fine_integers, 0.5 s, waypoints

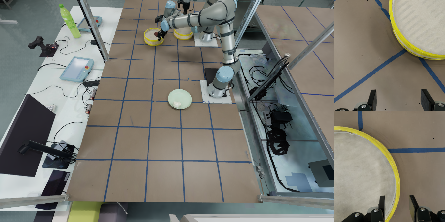R 241 -559 112, 0 0 -100, 1 -100 0, 36. L 492 -175 127, 25 -4 -97, -56 -82 -12, 63. Camera 458 1132 1012, -3 -48 -88, -100 -1 4
24053,-55937,11246,31391,85,18,3624,49220,-17451,12713,-29306,9286,-3919,6262

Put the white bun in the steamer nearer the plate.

24052,-56011,11265,31382,-7,110,3631,44081,1751,12073,-28771,7377,-4326,6267
